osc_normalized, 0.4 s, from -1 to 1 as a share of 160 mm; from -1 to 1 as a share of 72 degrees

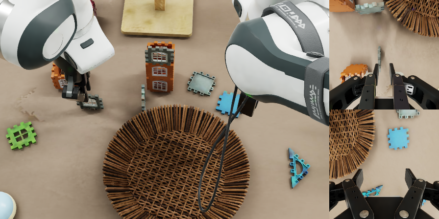R 462 -142 121, 0 0 -100, 91 -42 0, 72. L 486 177 83, -2 1 -100, -100 8 2, 24. Camera -7 2 867, 50 2 -86, 4 -100 0

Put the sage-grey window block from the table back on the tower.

[0.000, 0.000, 0.000, 0.000, 0.000, 0.000, -0.65, 0.000, -0.002, 0.000, 0.000, 0.000, 0.000, 0.45]
